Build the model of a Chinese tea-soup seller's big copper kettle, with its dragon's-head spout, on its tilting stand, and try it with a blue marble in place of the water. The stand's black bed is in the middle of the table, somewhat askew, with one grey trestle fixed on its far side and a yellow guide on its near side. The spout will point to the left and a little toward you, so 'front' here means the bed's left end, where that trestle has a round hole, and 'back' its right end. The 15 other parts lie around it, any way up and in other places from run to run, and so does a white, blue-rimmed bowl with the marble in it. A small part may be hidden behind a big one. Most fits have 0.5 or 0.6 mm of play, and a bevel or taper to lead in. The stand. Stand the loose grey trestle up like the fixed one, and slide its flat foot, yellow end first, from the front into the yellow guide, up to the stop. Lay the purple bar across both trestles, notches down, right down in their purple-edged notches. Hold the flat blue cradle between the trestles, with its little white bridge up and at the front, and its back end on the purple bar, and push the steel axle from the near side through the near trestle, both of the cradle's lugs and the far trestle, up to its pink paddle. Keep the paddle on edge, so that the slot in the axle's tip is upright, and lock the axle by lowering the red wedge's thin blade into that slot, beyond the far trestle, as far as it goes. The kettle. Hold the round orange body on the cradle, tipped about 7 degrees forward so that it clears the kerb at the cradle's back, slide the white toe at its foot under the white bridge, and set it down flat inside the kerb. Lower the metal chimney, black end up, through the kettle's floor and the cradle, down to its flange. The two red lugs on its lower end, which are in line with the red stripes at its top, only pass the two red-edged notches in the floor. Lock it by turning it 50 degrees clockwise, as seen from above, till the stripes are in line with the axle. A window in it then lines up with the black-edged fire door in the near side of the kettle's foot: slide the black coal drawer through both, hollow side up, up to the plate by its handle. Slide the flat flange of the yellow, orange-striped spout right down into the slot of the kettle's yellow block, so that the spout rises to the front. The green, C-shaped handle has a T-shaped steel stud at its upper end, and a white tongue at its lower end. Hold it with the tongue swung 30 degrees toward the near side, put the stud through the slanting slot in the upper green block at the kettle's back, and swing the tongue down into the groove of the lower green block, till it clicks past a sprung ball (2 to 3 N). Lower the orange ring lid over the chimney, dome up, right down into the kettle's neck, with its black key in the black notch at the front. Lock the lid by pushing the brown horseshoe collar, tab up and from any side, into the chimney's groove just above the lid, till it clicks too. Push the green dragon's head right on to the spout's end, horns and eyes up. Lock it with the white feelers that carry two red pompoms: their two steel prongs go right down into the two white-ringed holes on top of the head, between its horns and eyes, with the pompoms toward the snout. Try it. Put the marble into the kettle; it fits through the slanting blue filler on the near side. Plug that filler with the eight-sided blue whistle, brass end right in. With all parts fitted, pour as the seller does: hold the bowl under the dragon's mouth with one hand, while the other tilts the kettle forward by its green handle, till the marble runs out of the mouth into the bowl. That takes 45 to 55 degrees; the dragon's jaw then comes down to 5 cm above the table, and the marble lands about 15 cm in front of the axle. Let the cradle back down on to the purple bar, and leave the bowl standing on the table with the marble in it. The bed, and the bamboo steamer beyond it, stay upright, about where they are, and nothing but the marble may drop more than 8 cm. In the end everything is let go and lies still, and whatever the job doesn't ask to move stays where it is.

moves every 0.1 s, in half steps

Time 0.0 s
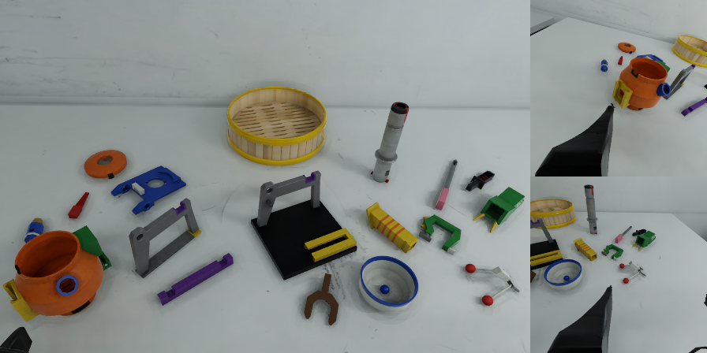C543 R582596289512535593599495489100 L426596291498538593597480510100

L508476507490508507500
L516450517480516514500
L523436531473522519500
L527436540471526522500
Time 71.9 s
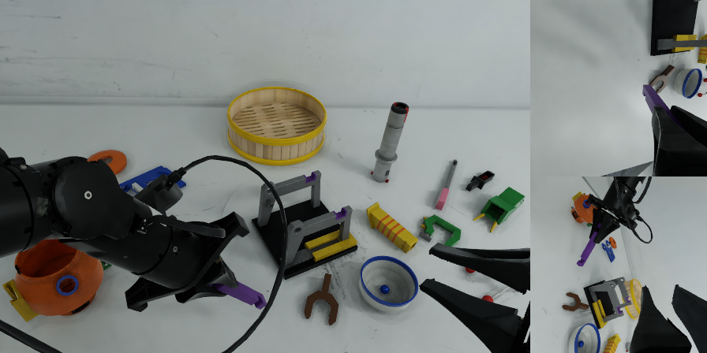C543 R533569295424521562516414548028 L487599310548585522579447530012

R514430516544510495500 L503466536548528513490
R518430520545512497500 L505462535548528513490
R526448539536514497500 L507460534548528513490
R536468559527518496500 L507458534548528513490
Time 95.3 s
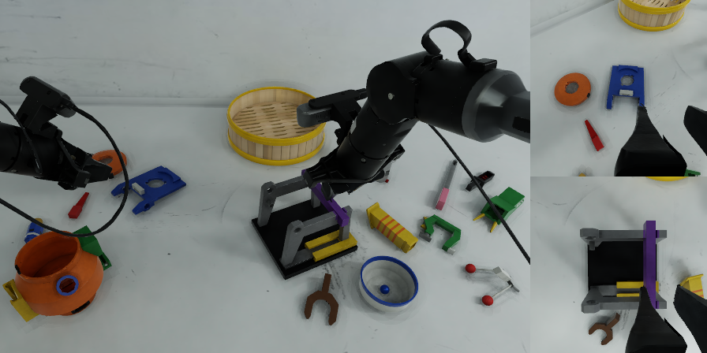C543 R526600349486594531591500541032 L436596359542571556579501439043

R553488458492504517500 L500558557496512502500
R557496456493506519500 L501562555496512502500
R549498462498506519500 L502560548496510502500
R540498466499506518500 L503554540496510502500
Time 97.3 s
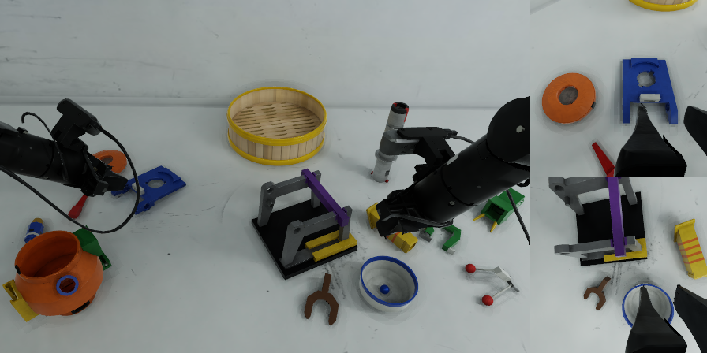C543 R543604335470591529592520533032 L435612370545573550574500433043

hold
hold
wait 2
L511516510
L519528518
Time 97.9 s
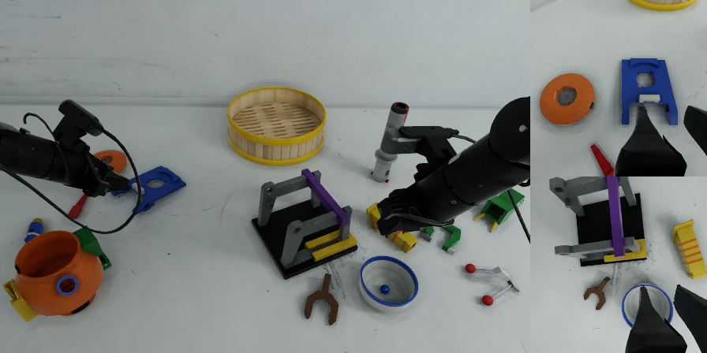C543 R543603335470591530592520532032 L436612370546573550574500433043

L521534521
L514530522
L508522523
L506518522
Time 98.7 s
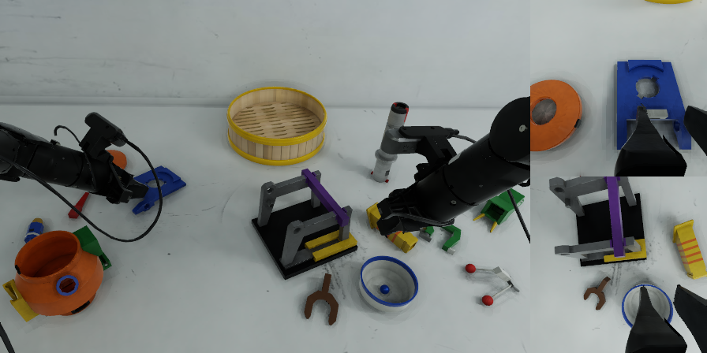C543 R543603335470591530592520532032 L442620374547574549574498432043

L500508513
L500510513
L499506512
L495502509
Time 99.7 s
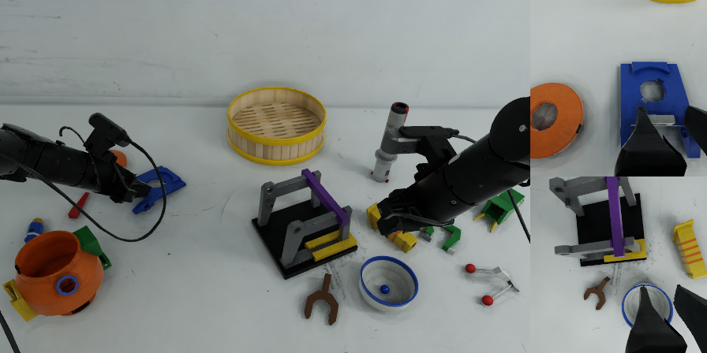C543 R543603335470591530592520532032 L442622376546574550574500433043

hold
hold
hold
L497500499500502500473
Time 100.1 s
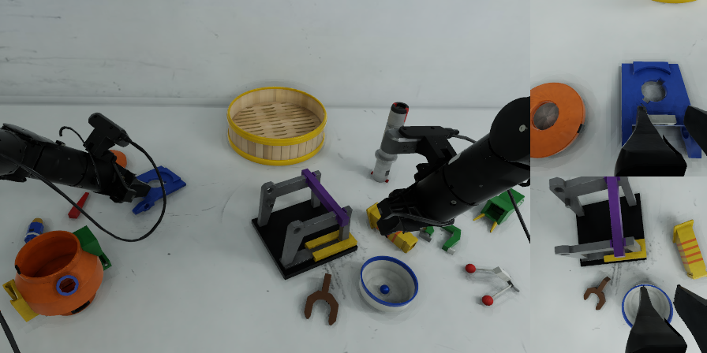C543 R543603335470591530592520532032 L442622377545574550574500433037

L497500499500500500473
L497476497500500500486
L493454494
L492434493
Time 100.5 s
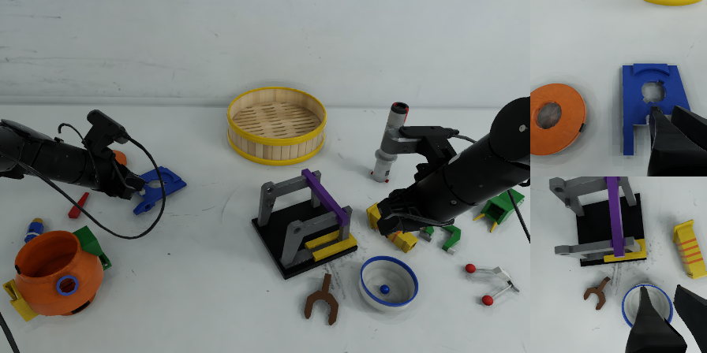C543 R543603335470591530592520532032 L442619376545574550574500433017

L494422492
L495444494
L495470494
L495488494
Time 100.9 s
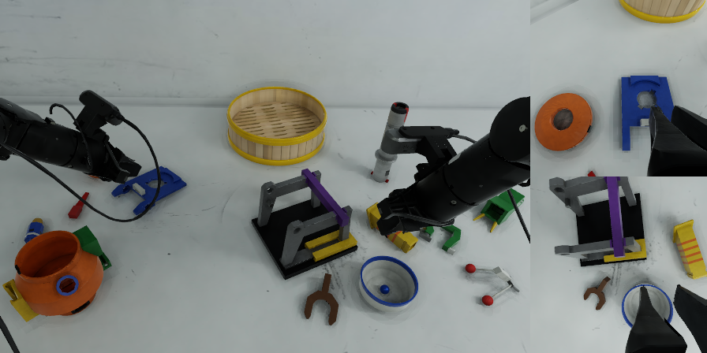C543 R543603335470591530592520532032 L442611376546573551574500433017

L496494495
L496494495
L496492495
L497492497
L499494498
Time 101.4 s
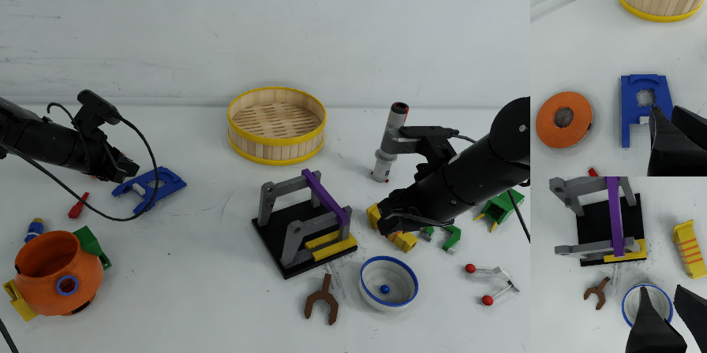C543 R543603335470591530592520532032 L441611376546574550574500433017

hold
hold
hold
hold
L500500500500500500540
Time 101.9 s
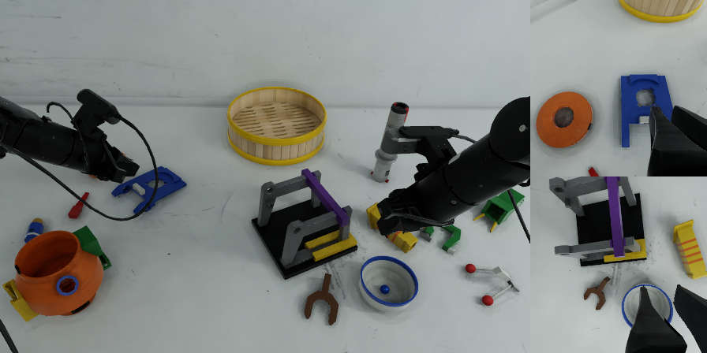C543 R543603335470591530592520532032 L441610376546574550574500433024

L498500501500500500540
L498500501500500500538
L500500500500500500519
L500502500500500500507
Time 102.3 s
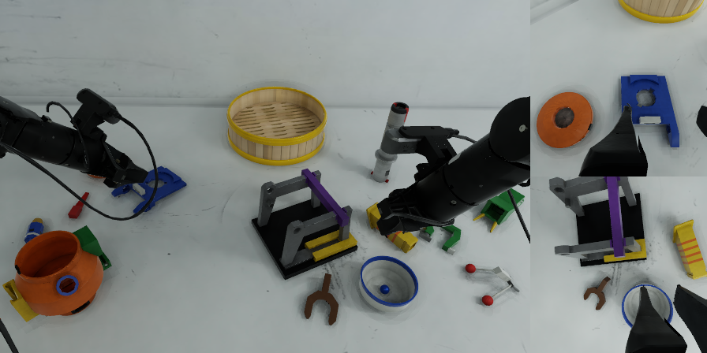C543 R543603335470591530592520532032 L441610376546573550574500433069

hold
hold
L498502501492490493500
L497502499484478485500
L497502497479468479500
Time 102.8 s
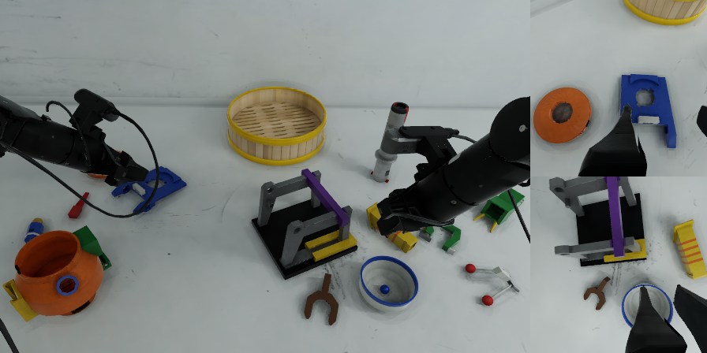C543 R543603335470591530592520532032 L441610376546574550578493438069

L497504497478466477500
L497504497478464475475
L496504495478464475475
L496504495478464475487
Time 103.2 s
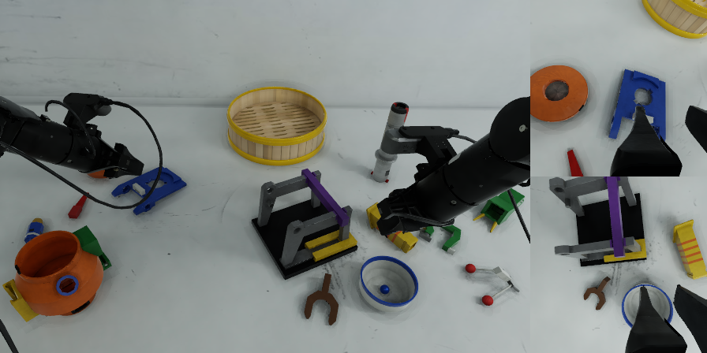C543 R543603335470591530592520532032 L441610376546574550587476456046

L497504493476464476500
L497506493475464474500
L497508493475464474500
L496508491476464476500
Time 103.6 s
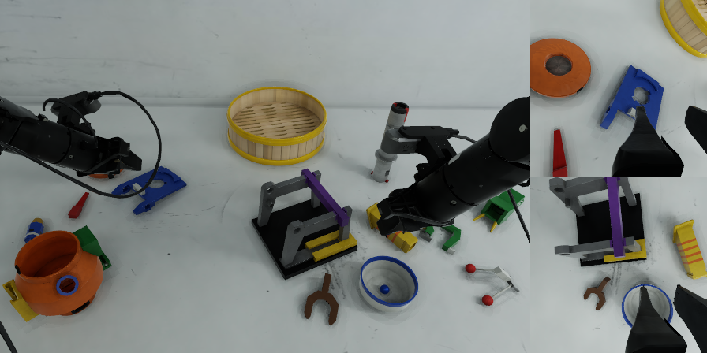C543 R543603335470591530592520532032 L440610375546573550589460478045

L498508490476464476500
L499508489475464474500
L498508490478464475500
L496508491478464475500
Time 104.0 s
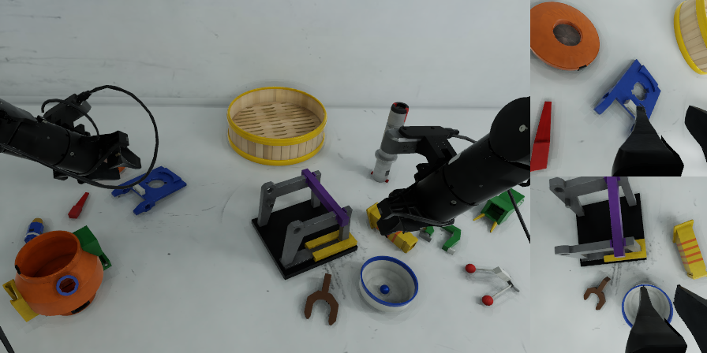C543 R543603335470591530592520532032 L440610374546574550585448499045

L497508493478464475500
L497506493477464473500
L498506495477462473500
L498504495477462473500
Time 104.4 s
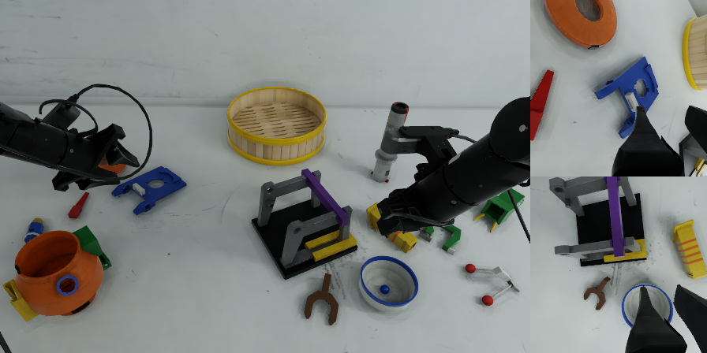C543 R543603335470591530592520532032 L439611373546574550574438525045

L498504495477462473500
L497506493477464473500
L497506493477464473500
L497506493477462473500
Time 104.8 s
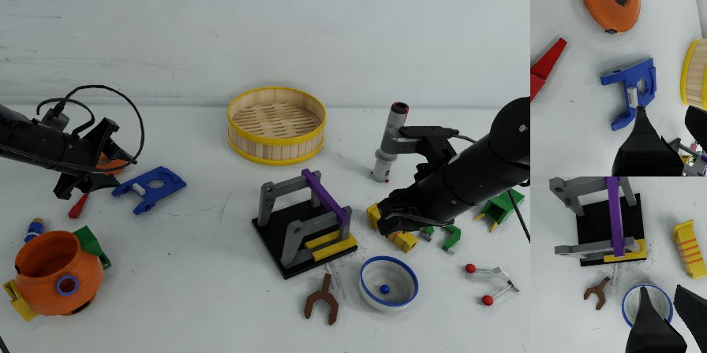C543 R543603335470591530592520532032 L438611373545574550558433546045

L498506492475462474500
L499506494475464474500
L498506495478464475500
L497506493478464475500
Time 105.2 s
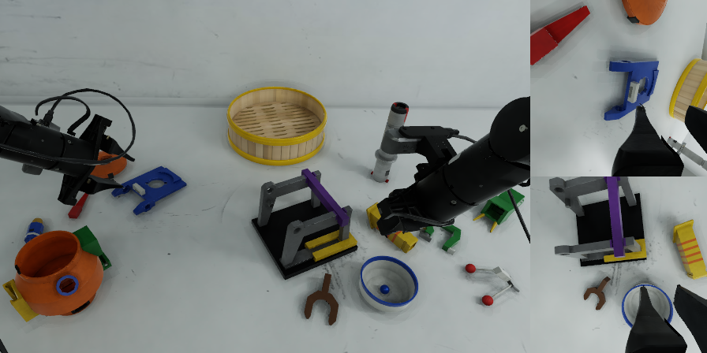C543 R543603335470591530592520532032 L438611373546574550539433563045

L497506493478464475500
L497506493478464475500
L497506493477464473500
L497506493477464473500
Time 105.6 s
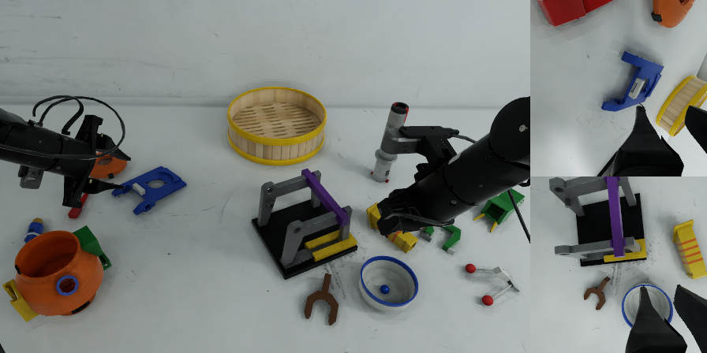C543 R543603335470591530592520532032 L438611372545574550514438578045

L498506492477462473500
L500506491475464474500
L500506491475464474500
L498506492477464473500
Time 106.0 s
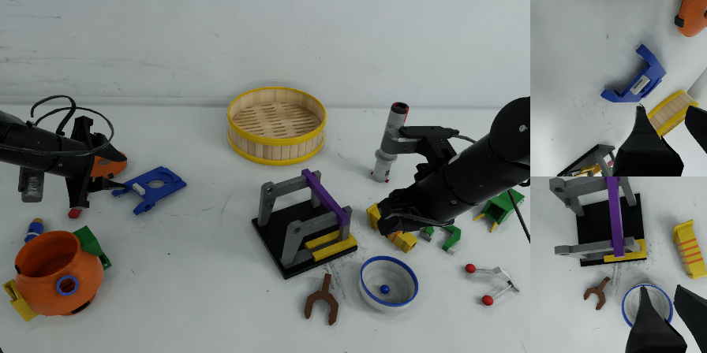C543 R543603335470591530592520532032 L437611371545574550492447585045

L498506492478464475500
L498506492478464475500
L498506492477464473500
L498506492477462473500
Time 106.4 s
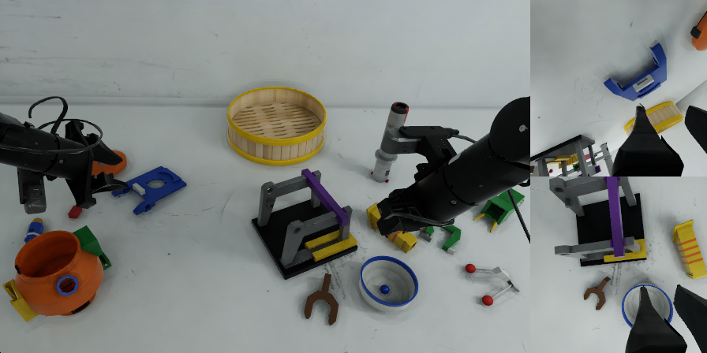C543 R543603335470591530592520532032 L437611371545574550466462586045

L498508492477462473500
L498508492475464474500
L498508495477464473500
L497506493477462473500
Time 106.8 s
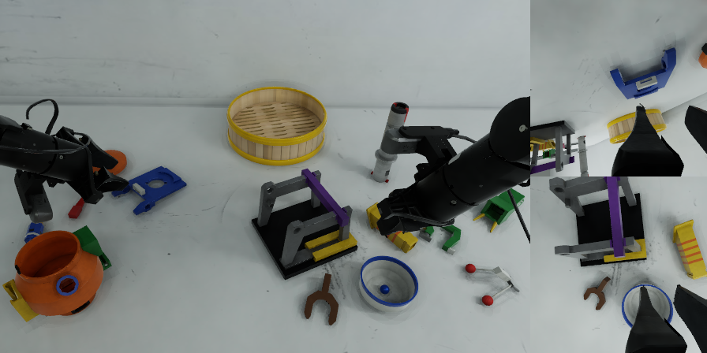C543 R543603335470591530592520532032 L437611370545574551445478581045

L498506492477464473500
L500508491475464474500
L498508492475464474500
L501506493483474481500
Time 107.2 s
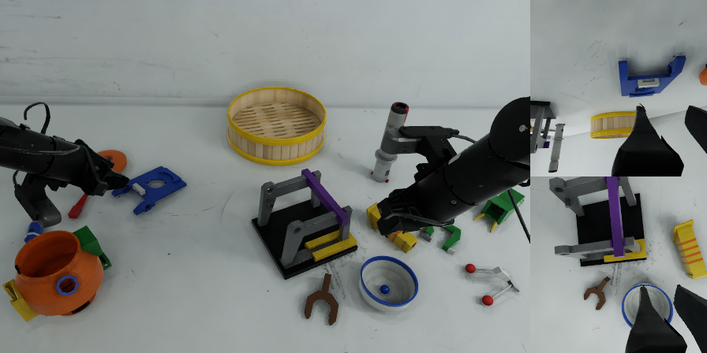C543 R543603335470591530592520532032 L436611370545574551430494571045

L501506493491486489500
L501508493496496495500
L501508493
L502506495
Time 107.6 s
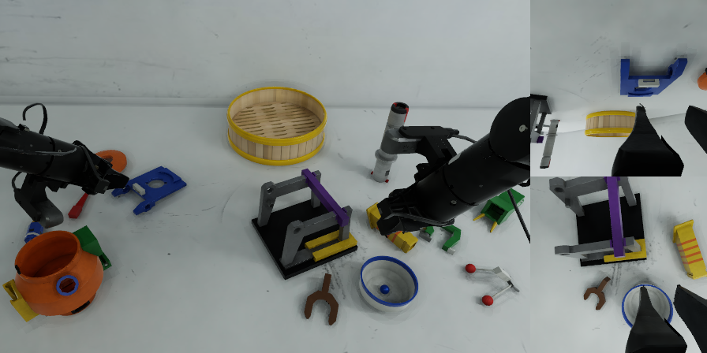C543 R543603335470591530592520532032 L436611370545574551426499567045

L502508495
L502506495
L503504497
hold
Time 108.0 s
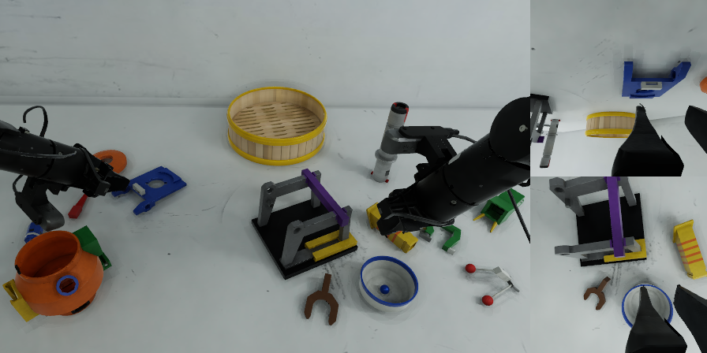C543 R543603335470591530592520532032 L436612369545574550426500567045

hold
hold
L509518511
L515530519
L516538526
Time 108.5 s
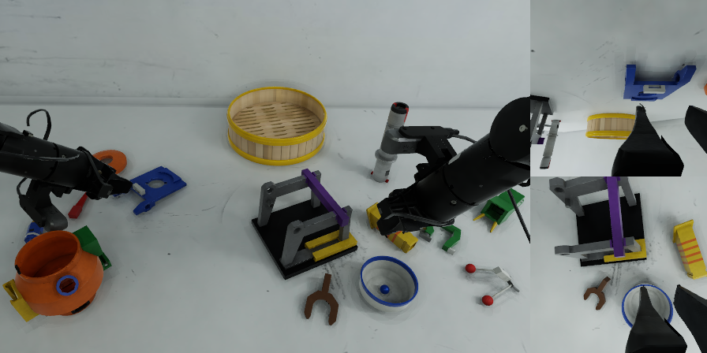C543 R543603335470591530592520532032 L437613369546574549426502567045

L513528523
L513520525
L512518525
L512518525
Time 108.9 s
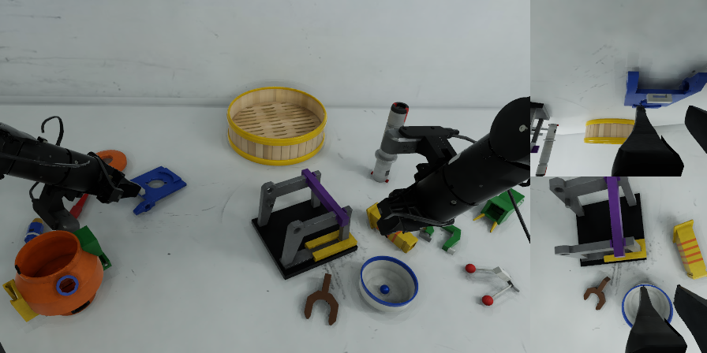C543 R543603335470591530592520532032 L440618372546574549426502567045

L510516522
L509514520
L507510516
L508510518
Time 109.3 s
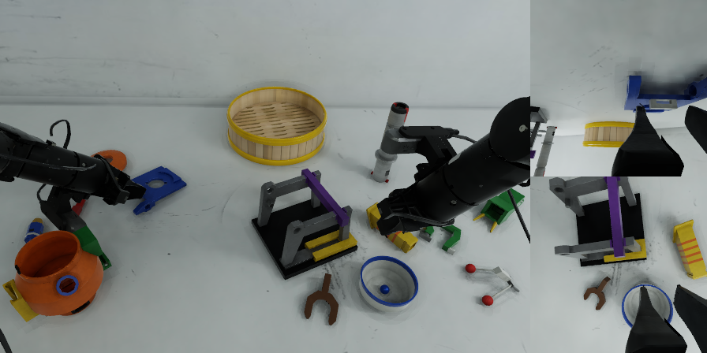C543 R543603335470591530592520532032 L441621373546574549426502567045

L508510518
L508510518
L505508515
L504504514
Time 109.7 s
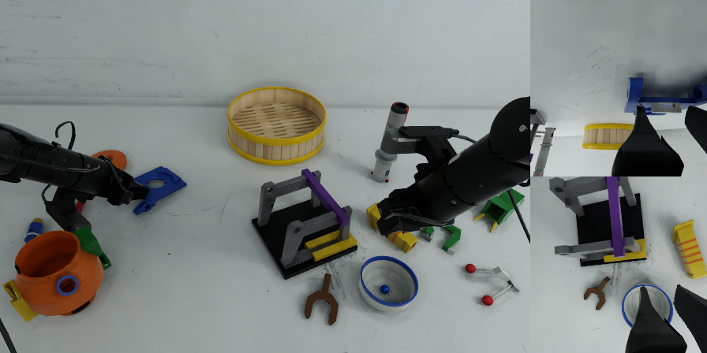C543 R543603335470591530592520532032 L442622374546574549426502567045

L503502512
L503502512
L501500511
L501500511
L502502508
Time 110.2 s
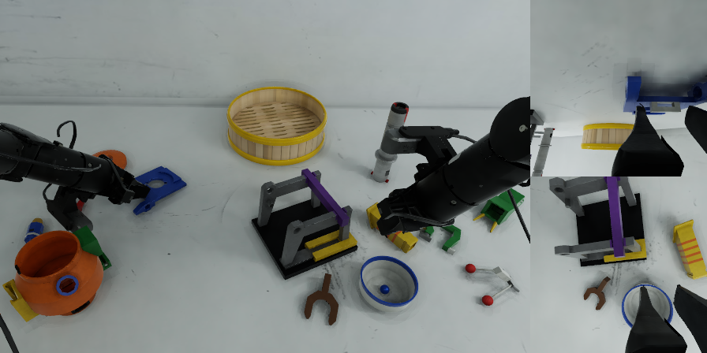C543 R543603335470591530592520532032 L442622375546574550426501567045

L502502504
L501502502
hold
hold
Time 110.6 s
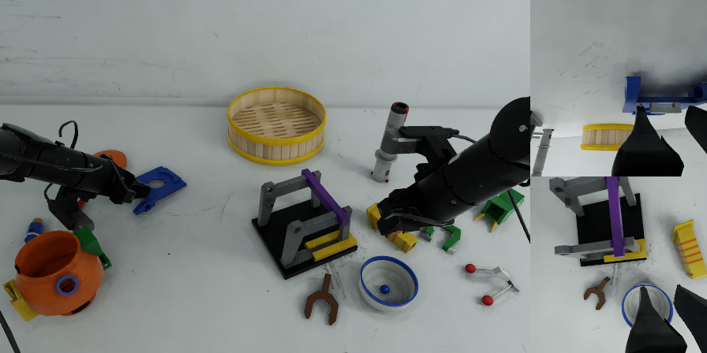C543 R543603335470591530592520532032 L442622375545574550426501567045

L500498500500500500472
L500498500500500500472
L497476499500500500485
L494452496500500500490
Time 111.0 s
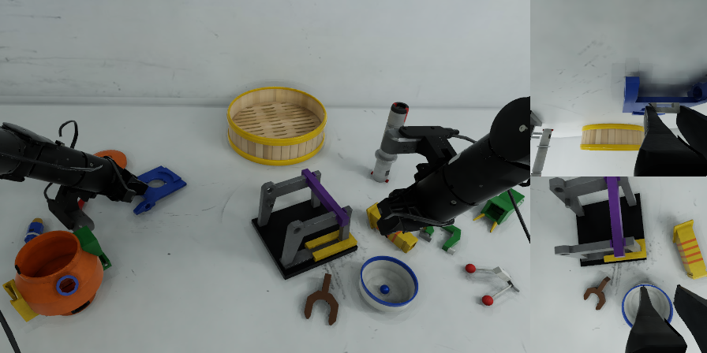C543 R543603335470591530592520532032 L442622376545574550425501566027

L491434495500500500490
L491420491500500500490
L494440492
L494466492
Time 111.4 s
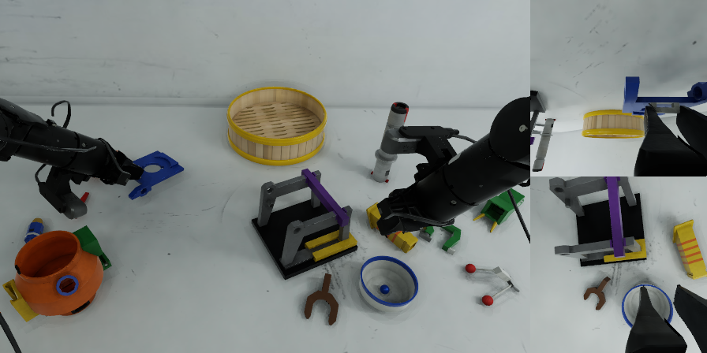C543 R543603335470591530592520532032 L442612376545574550425500567027

L495484494
L495490494
L495490494
L495490494
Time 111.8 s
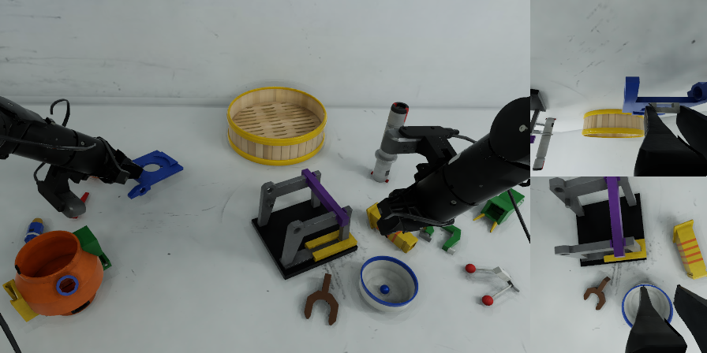C543 R543603335470591530592520532032 L442612375545574550425500567027

L496492495
L497496497
hold
hold
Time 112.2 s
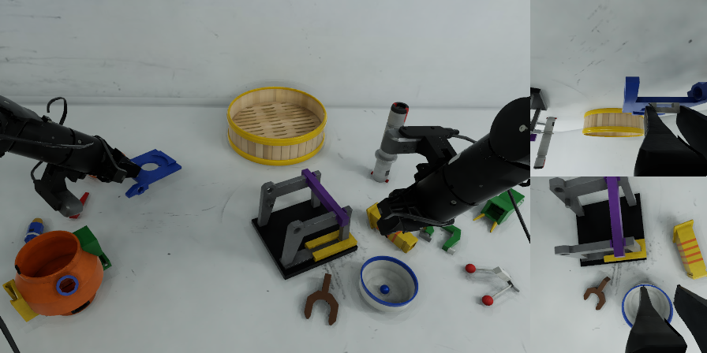C543 R543603335470591530592520532032 L441611375545574550425500567027

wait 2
R518510510497514493500
R537522518496526486500
R555526528496538482500
R560530534497542479500
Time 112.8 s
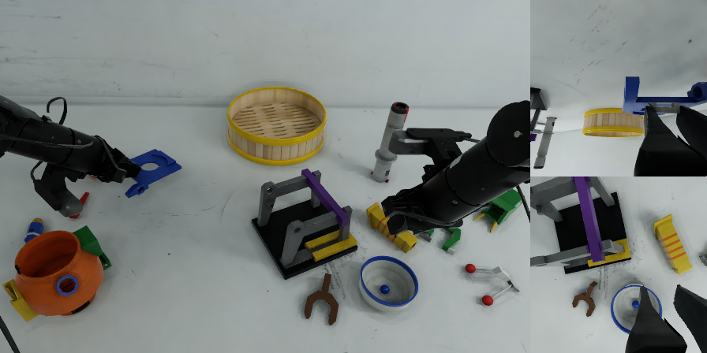C543 R548605336478592531596516521032 L441611375545574550425500567027

R561526538499542478495
R561524542502544479495
R560520545505544482500
R559516548510542482500
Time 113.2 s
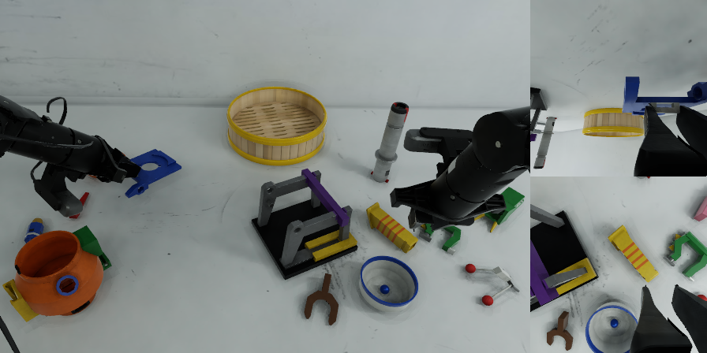C543 R559609343498594534600504494028 L441611375545574550425500567027

R558512550512542483500
R559510552515542484500
R556508556518540485500
R555508558520538486500
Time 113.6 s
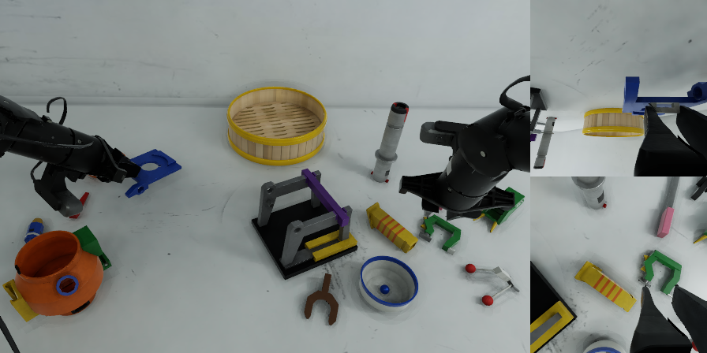C543 R568611350515590540596497471028 L441611375545574550425500567027

R551508558524534489500
R543506555523530492500
R534504546519522494500
R525508539515516495500
